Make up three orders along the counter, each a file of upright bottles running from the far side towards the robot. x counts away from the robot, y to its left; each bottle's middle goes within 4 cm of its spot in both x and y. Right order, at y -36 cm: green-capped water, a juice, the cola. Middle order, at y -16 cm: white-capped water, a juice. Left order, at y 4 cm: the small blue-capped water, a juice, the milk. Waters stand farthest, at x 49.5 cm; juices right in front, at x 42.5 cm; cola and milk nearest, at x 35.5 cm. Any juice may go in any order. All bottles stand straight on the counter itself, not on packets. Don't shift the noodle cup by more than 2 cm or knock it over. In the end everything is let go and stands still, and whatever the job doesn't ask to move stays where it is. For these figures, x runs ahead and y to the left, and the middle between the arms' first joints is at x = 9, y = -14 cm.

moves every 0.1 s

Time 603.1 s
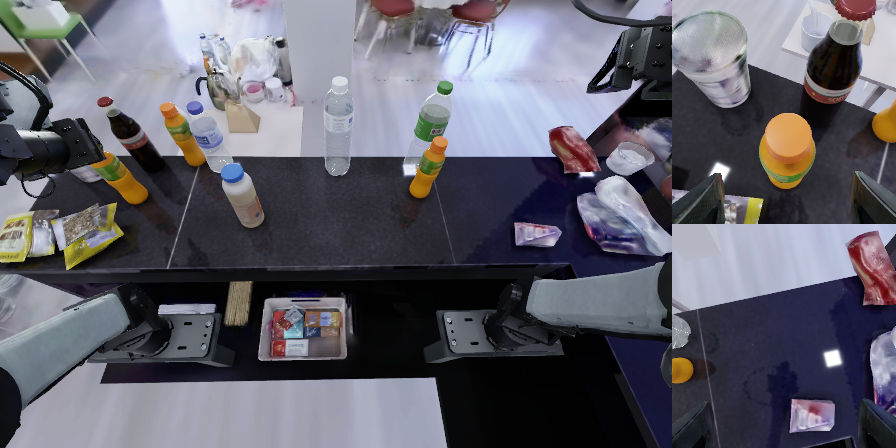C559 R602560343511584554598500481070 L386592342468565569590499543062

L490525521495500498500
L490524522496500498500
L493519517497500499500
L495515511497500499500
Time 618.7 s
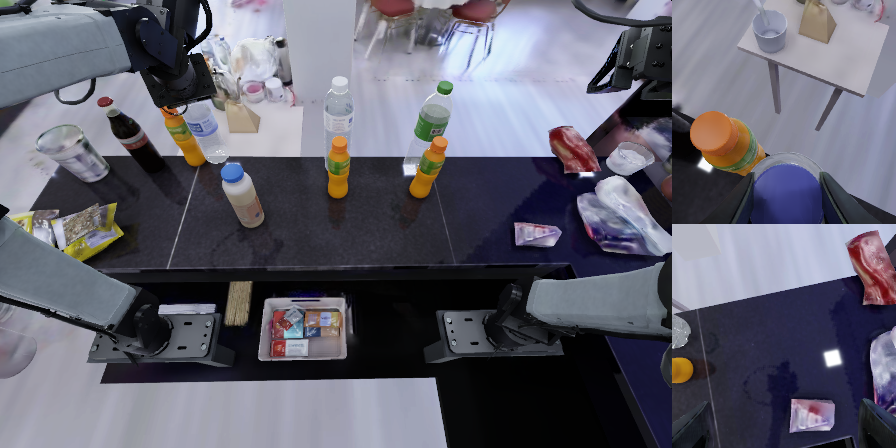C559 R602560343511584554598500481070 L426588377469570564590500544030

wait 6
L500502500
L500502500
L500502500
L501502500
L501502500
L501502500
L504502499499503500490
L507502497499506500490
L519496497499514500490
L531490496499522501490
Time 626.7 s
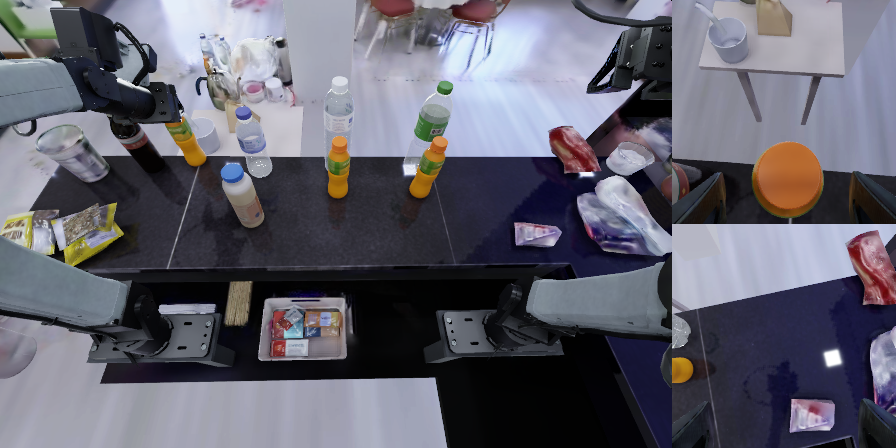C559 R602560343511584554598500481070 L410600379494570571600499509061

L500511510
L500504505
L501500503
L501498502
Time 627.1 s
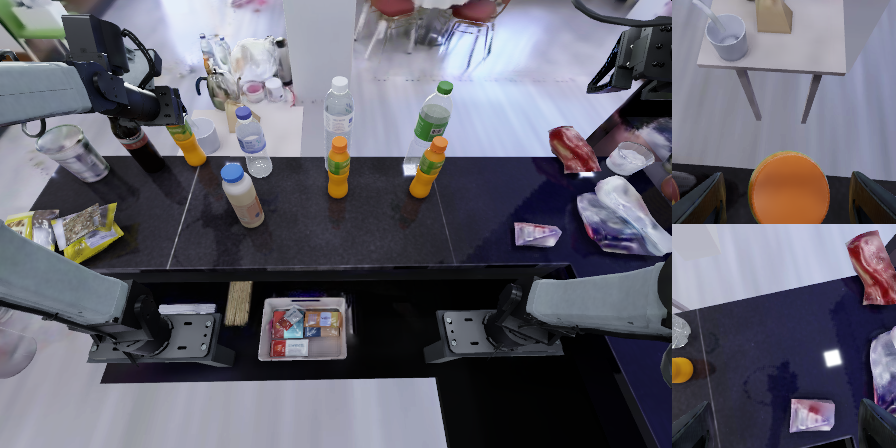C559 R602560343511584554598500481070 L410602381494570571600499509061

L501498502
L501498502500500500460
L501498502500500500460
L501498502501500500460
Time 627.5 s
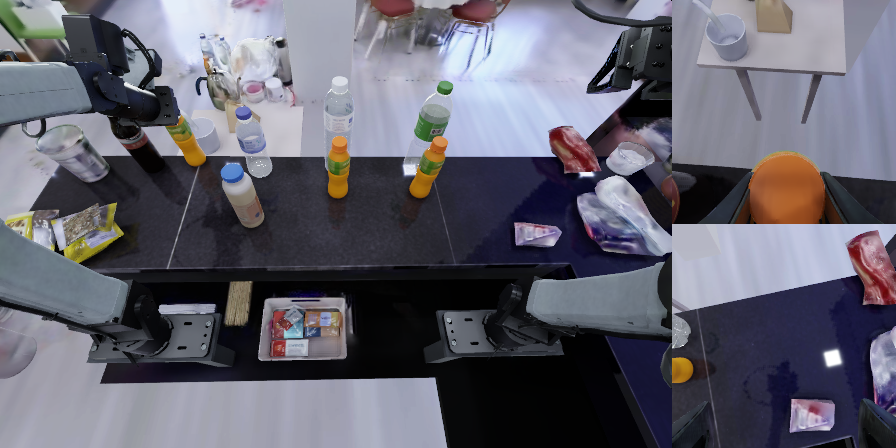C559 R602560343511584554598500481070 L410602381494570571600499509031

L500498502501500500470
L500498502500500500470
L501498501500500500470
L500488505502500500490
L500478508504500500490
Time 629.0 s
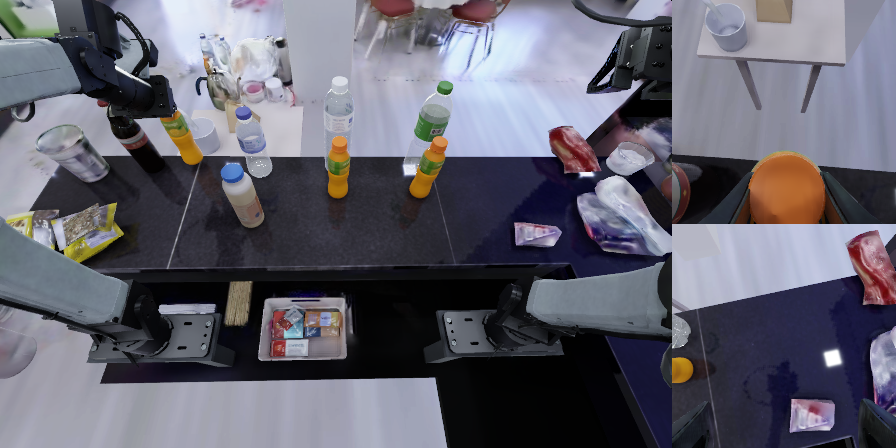C559 R602560343511584554598500481070 L410598380495574567600499509031

L500475504507500500490
L500478503506500500490
L500485502504500500490
L500494501
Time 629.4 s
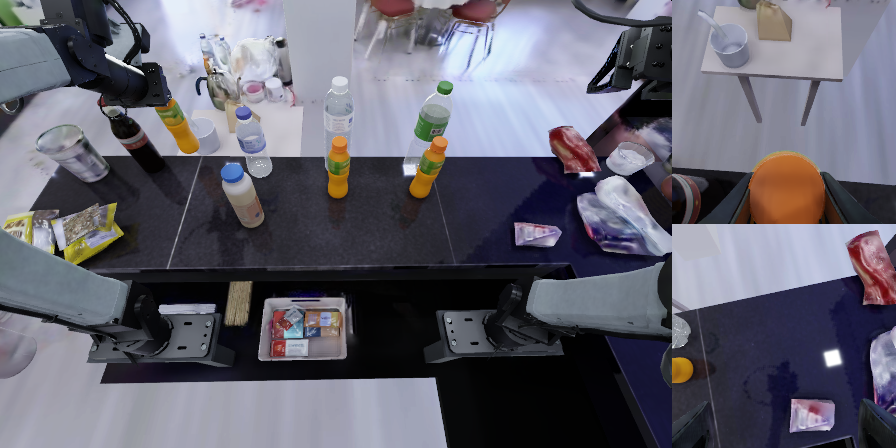C559 R602560343511584554598500481070 L410592381494570571600499509031

hold
L500503500
L500503500
L500503499
L500503499
L500503500
L500503500
L500503499
L500502499
L500502500
L500502500
L500502499
L500502500
L500502500
L500502500
L504502493498500500490
L509502486
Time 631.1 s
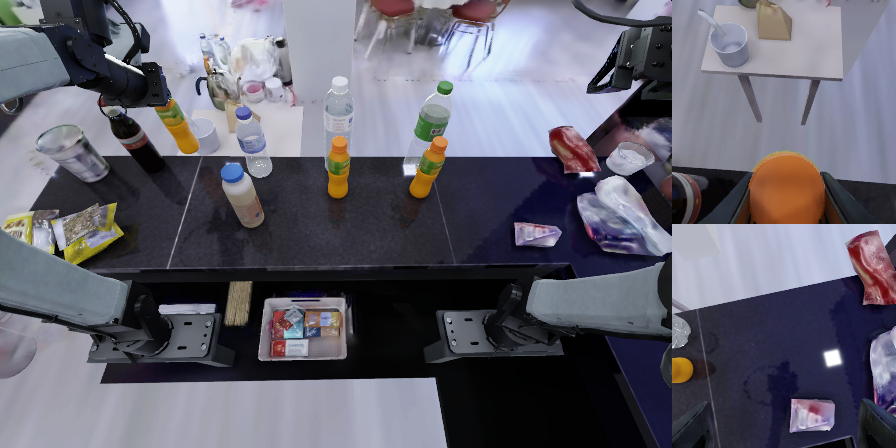C559 R602560343511584554598500481070 L410592381494570571600499509031

L525501472497502500490
L540500459497503500490
L555500449498504501490
L558501446500503501490
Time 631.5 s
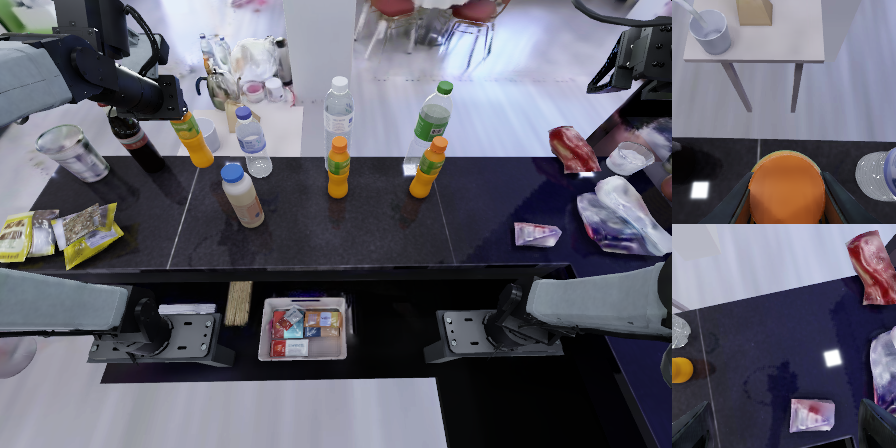C559 R602560343511584554598500481070 L425591368500572569600499501031

L556506450500501502490
L552509455499499502490
L547518471499497502490
L542525484500496502490
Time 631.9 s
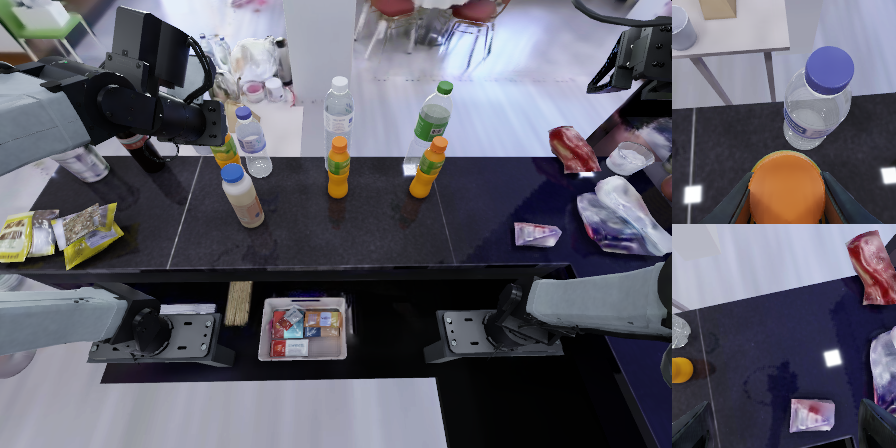C559 R602560343511584554598500481070 L447591355506572569600499493031

L525533494500495503490
L511541498499494504490
L500533501499494504490
L499519504501495502490
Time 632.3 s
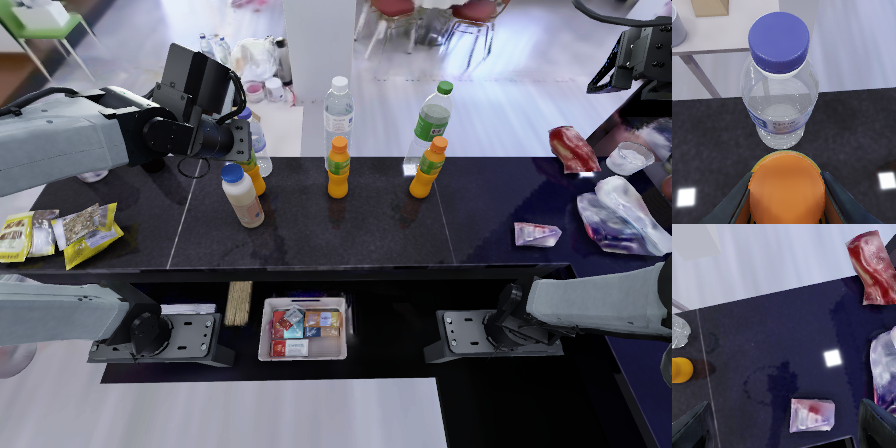C559 R602560343511584554598500481070 L453599356505571570600498495031

L499508503502496502490
L498508500501497503490
L497511497499498504490
L497511497499498504490
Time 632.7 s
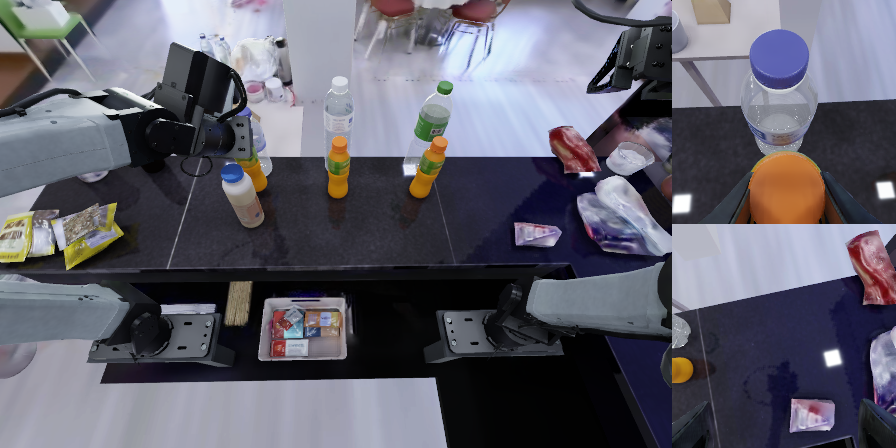C559 R602560343511584554598500481070 L453598357505569572600497496031

L498511497498498503490
L498511497498498503490
L498510498498498503490
L498508498
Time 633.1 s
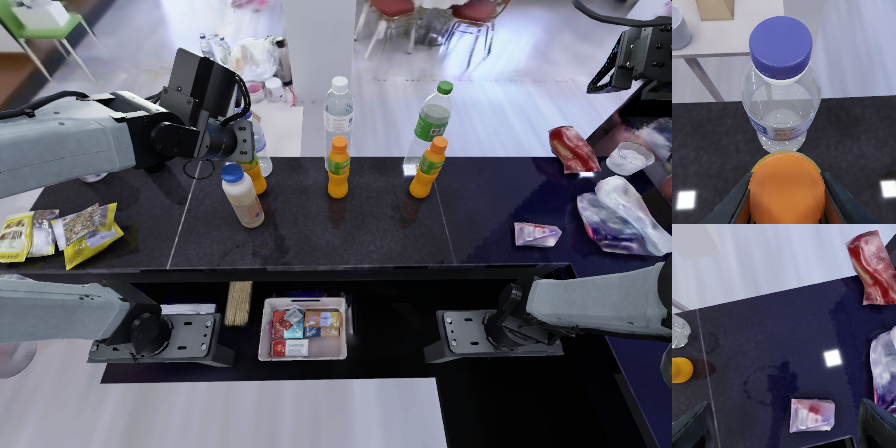C559 R602560343511584554598500481070 L453600357503570572600498497031

L498504499
L499502499
hold
hold
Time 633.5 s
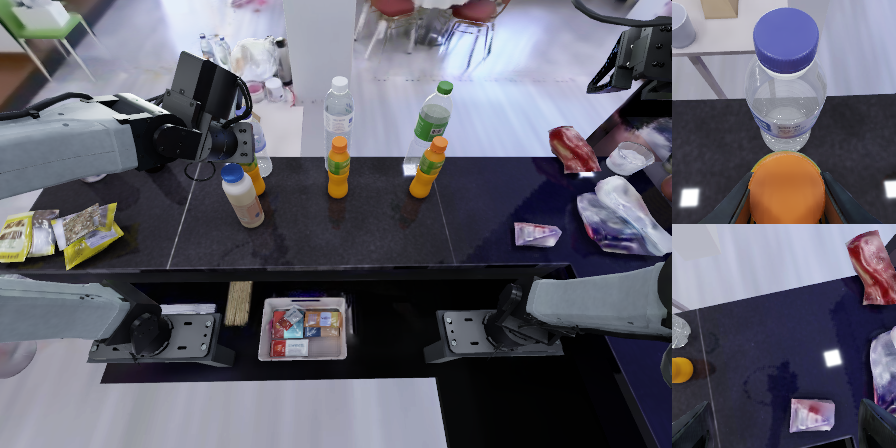C559 R602560343511584554598500481070 L453601356501570571600500498031

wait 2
L500502500
L500504500
L500504500
L500503501
L501501501501501499532
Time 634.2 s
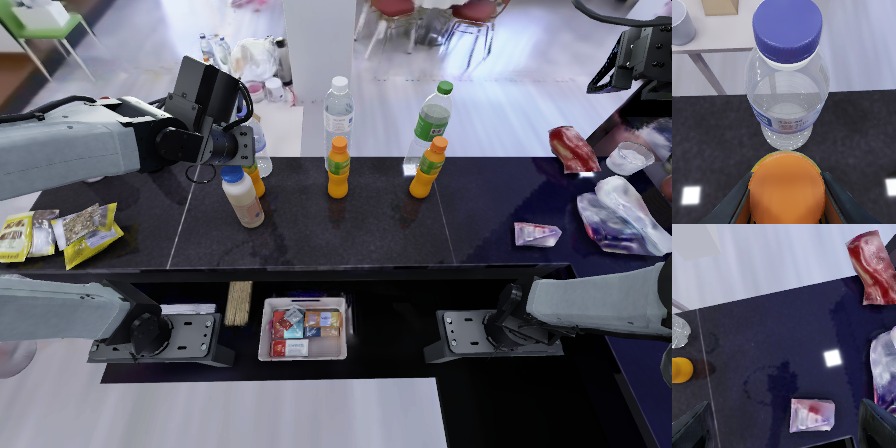C559 R602560343511584554598500481070 L452602356501571571600500498033

L501500501501501500532
L500499501501501500526
hold
L500502498
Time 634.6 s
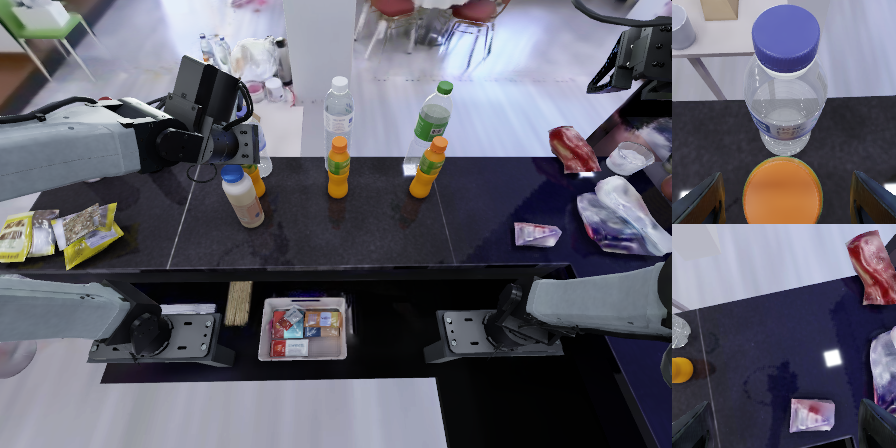C559 R602560343511584554598500481071 L453601357501569572600499498062

L500502498
L500502498
L500496494
L500491489
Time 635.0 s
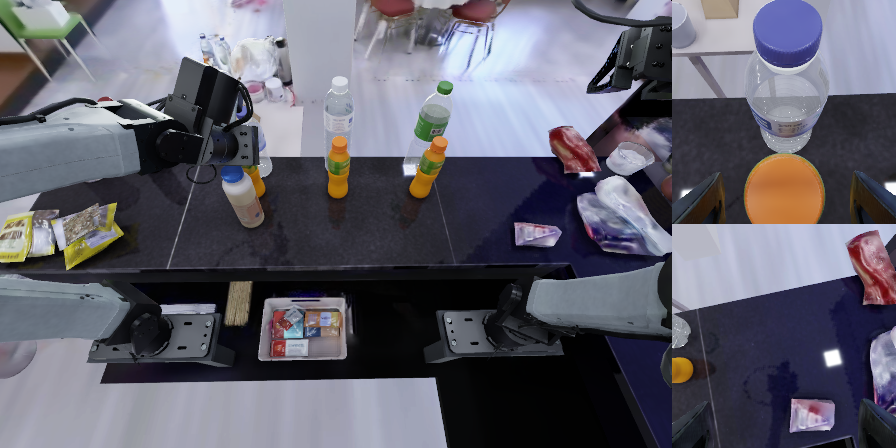C559 R602560343511584554598500481071 L452602357501570572600500498062

L499482480
L499474475
L489470485503497499500
L480467499506494497500
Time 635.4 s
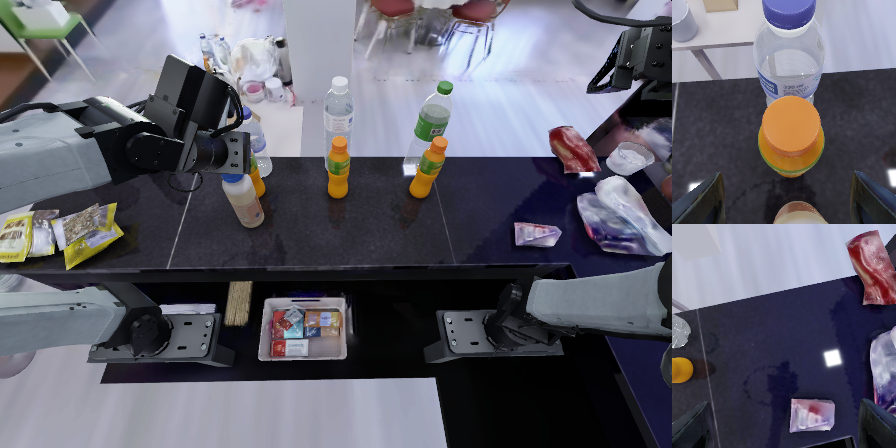C559 R602560343511584554598500481071 L451597348501571570600502496062

L462466514508491497500
L447465522509489498500
L437468524510490499500
L436470524511492500500
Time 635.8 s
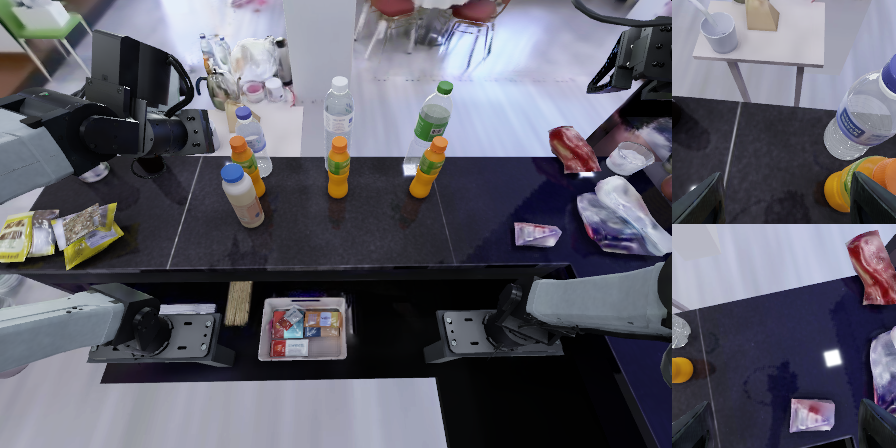C559 R602560343511584554598500481071 L431590354490565576599500513062

L434474523510494501500
L435481521508495502500
L436486521506496502500
L437489522505497502500
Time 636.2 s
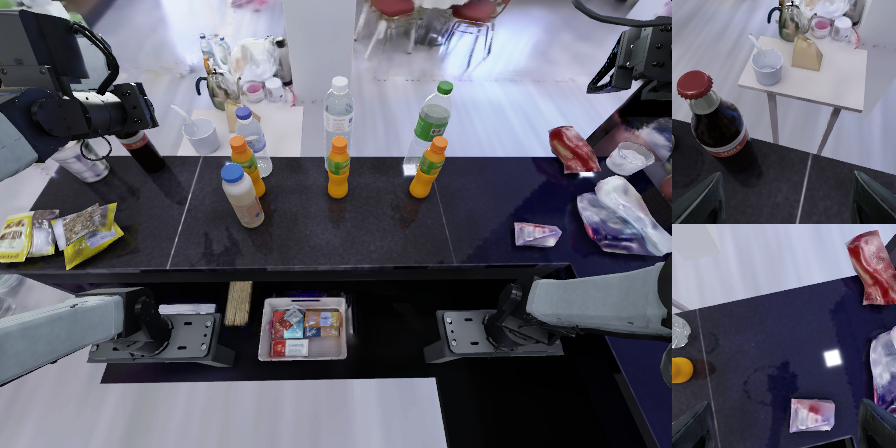C559 R602560343511584554598500481071 L405584360476556580596500529062

L444495521505498502500
L451494522506499502500
L467495517505501501500
L478498513503501500500
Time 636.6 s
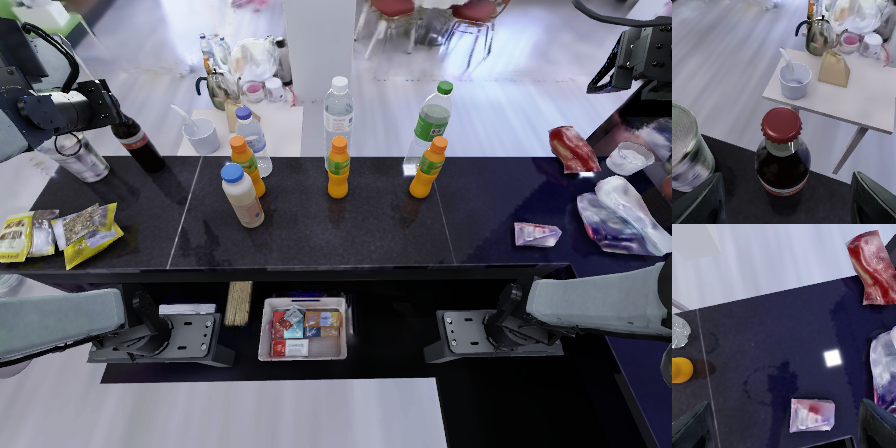C559 R602560343511584554598500481071 L388586364470552580594500535062

L490494510503503500500
L496493507502503500500
L498493506502503500500
L498492506
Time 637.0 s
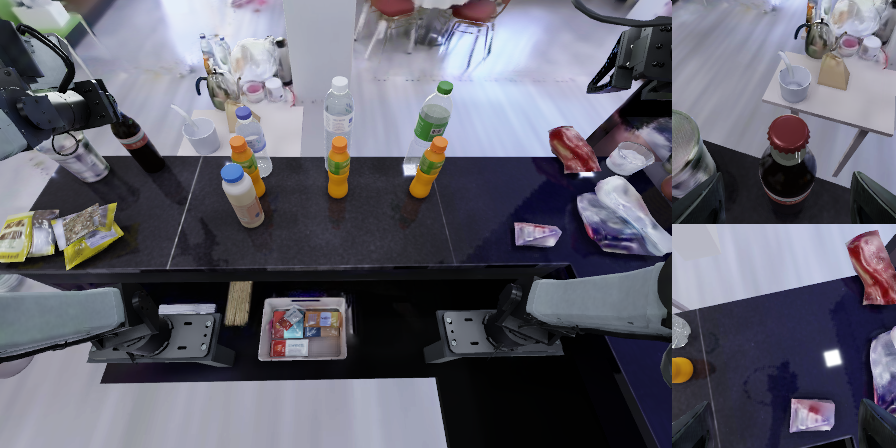C559 R602560343511584554598500481071 L387586365471551581594500534062

L498493505
L498494505
L498493505
L499492504
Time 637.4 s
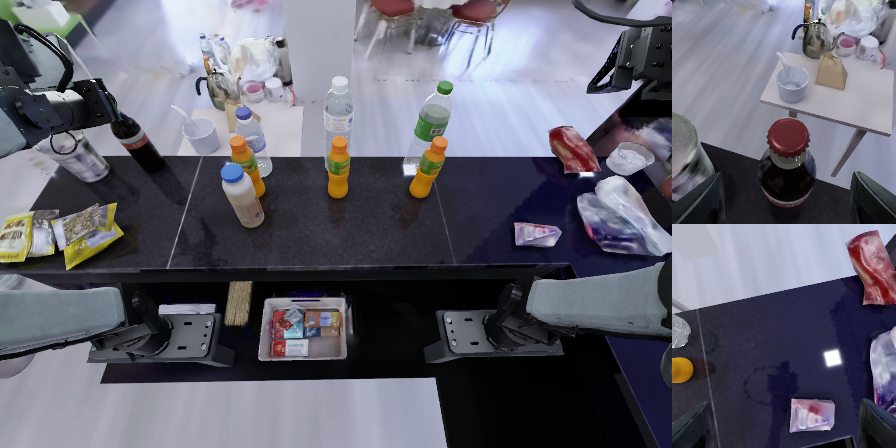C559 R602560343511584554598500481071 L387586366472551581594499533062

L499493503
L499496501
hold
hold
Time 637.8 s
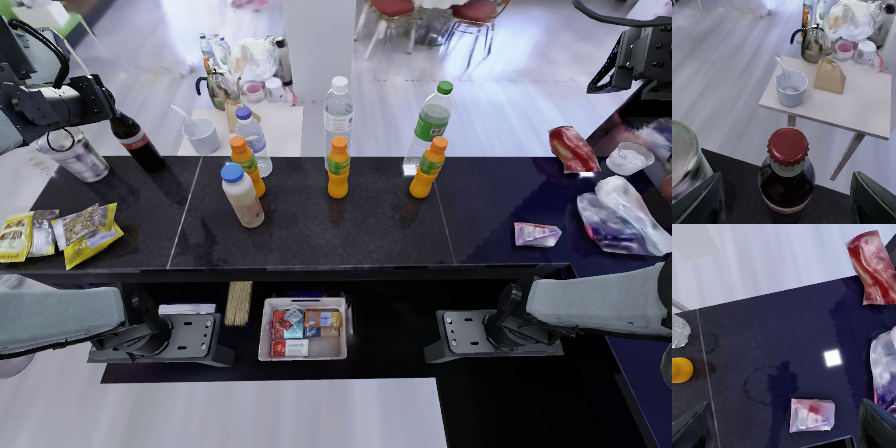C559 R602560343511584554598500481071 L387584366472550582595499532062

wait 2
L499502503
L499505505
L497514512498499500500
L496521517
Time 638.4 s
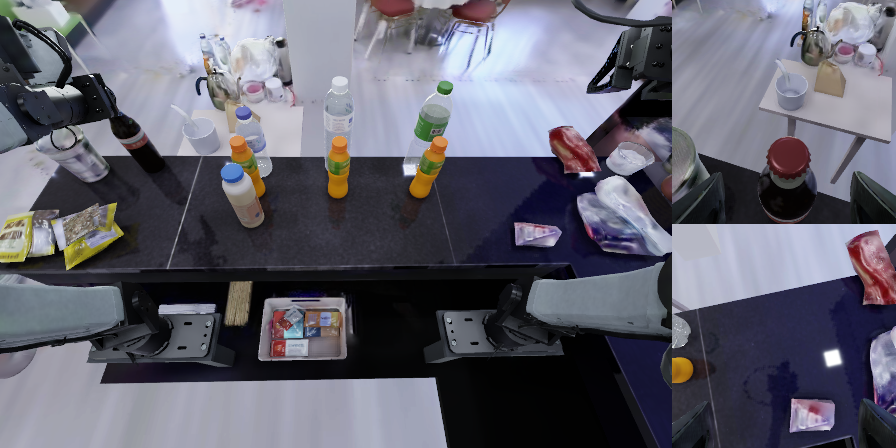C559 R602560343511584554598500481071 L386586369472549582595499532062

L495526520
L494527519
L496521514
L497517509
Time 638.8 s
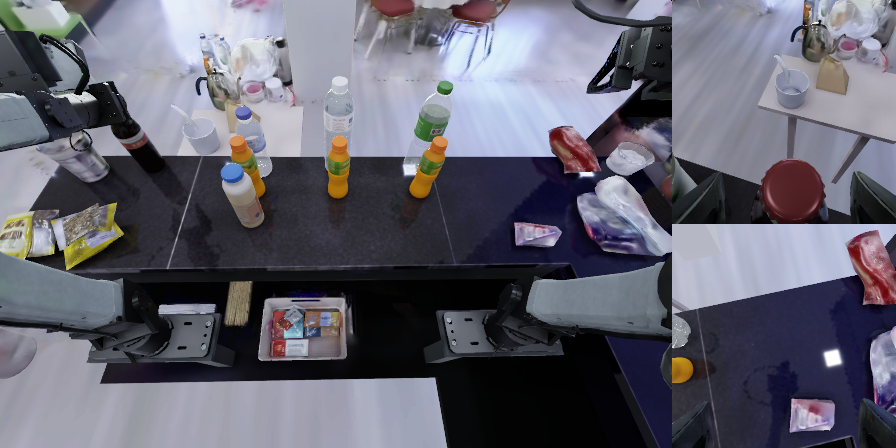C559 R602560343511584554598500481071 L383594376472550582595499532062

L499509504
L500505501
L501502500
L501502500
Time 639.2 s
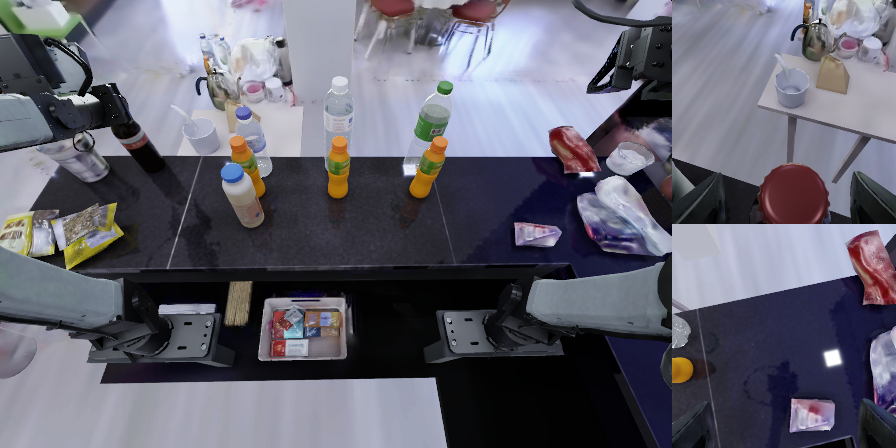C559 R602560343511584554598500481071 L383595376473551582595499532062

L500502500500499500460
L500502500500499500460
L501503500499499500460
L501503499499499499472
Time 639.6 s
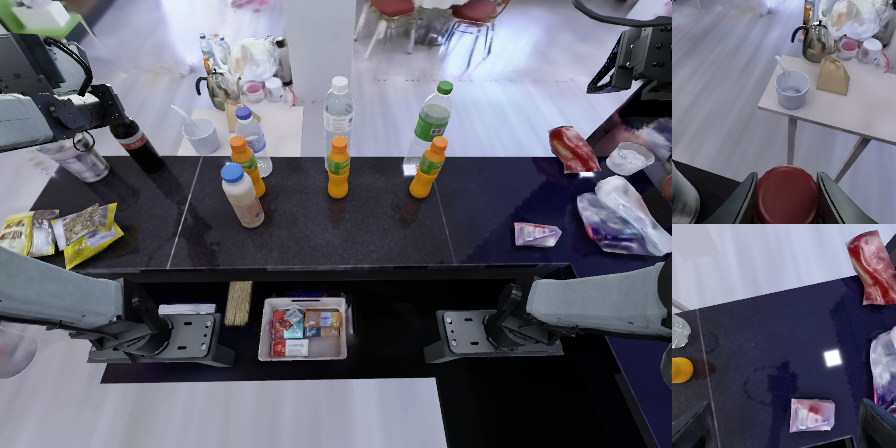C559 R602560343511584554598500481071 L383594377472550582595499532028

L501503499499499500473
L501503499499500500473
L500492502501500500490
L499482504502500501490
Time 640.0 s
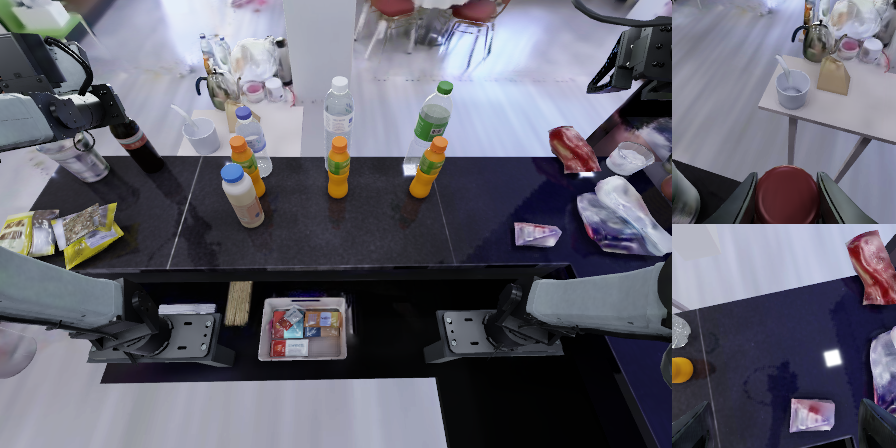C559 R602560343511584554598500481071 L383594376472551582595500533028

L498469505503500501490
L498457506505500501490
L500461504505500501490
L500466502505500501490
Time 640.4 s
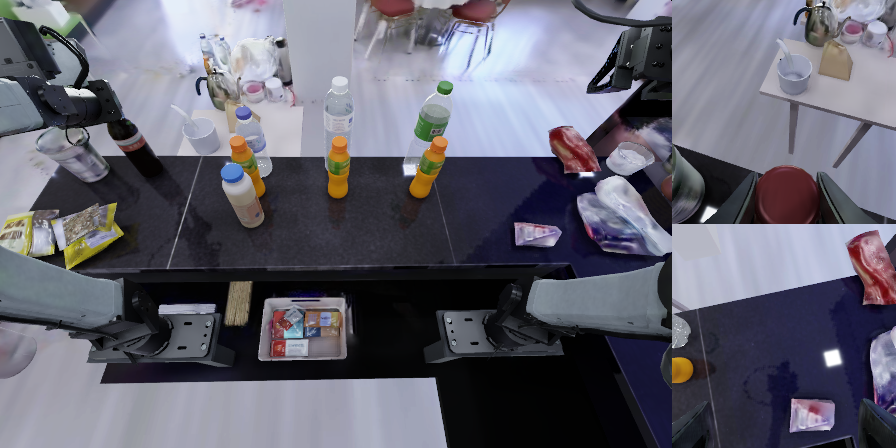C559 R602560343511584554598500481071 L383594375473557578594500533028

L500467503507500502490
L500465505509501502490
L500465505509501503490
L500465505509501503490
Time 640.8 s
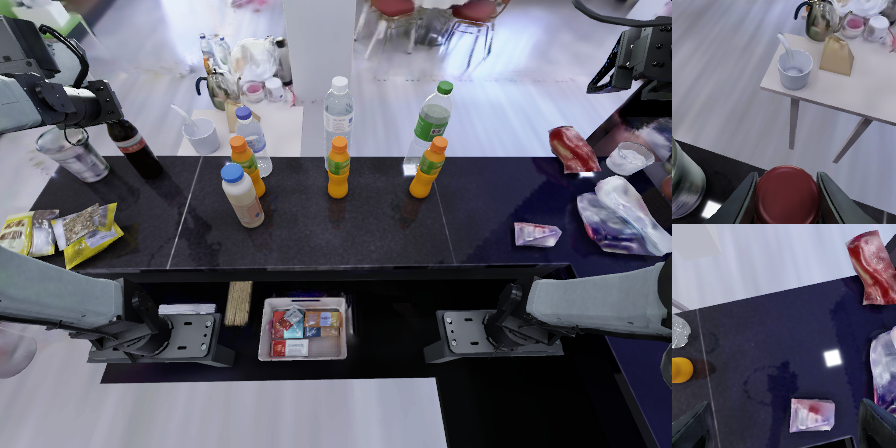C559 R602560343511584554598500481071 L383594375473559576594500533028

L500465506510501503490
L500465506510501502490
L500467505509501502490
L500470504509501502490
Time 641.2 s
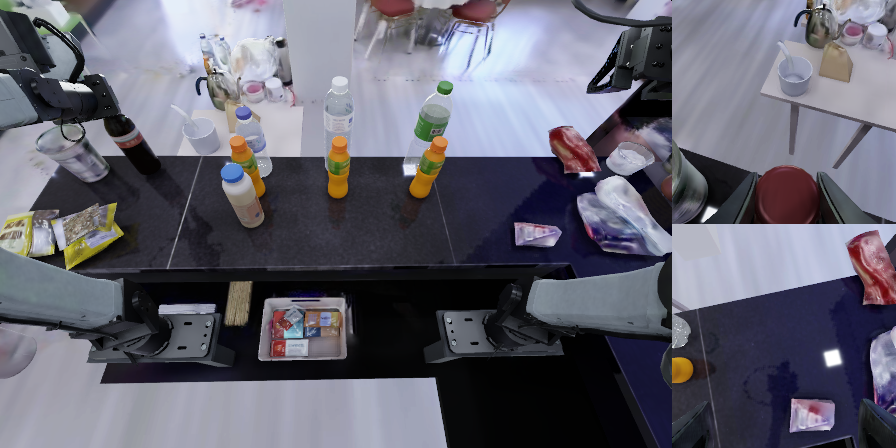C559 R602560343511584554598500481071 L383592376473557578594500533028

L501478502507500502490
L501490501503500501490
hold
L501504501
